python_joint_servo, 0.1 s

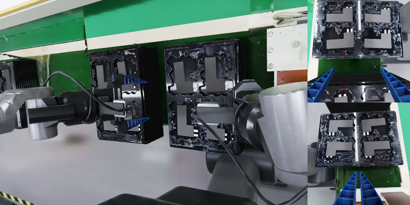R joints -87 -68 104 -138 122 -33 102, 217 -39 174, 0 50 -87, 100 -1 0, 7. L joints 53 157 1 -126 54 -25 88, 223 235 163, 0 -49 -87, -100 -1 1, 101. Camera 304 -195 781, -12 53 -84, -6 -85 -53
right.servo_j([-1.515, -1.181, 1.811, -2.404, 2.123, -0.584, 1.781])
right.gripper.move(0.007)
left.servo_j([0.923, 2.734, 0.012, -2.196, 0.943, -0.440, 1.542])
left.gripper.move(0.101)

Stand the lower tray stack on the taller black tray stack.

right.gripper.move(0.006)
left.servo_j([0.921, 2.736, 0.024, -2.209, 0.951, -0.422, 1.545])
